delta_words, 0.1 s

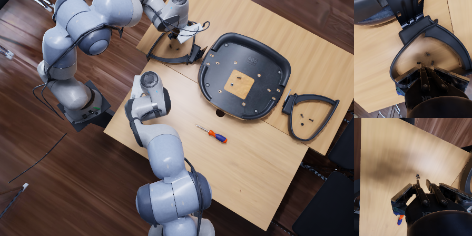R -98 1235 284, 1 100 2, 16 -2 99, 29. L 12 1288 638, 1 100 -3, -81 -1 -58, 3. Camera 1347, 0 99 15, 100 0 0

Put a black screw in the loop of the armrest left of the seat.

R left 1 down 2 near 6 tipnear 1 cw 1 close 1 L right 1 down 15 away 11 tipaway 1 ccw 1 tipleft 1 close 3
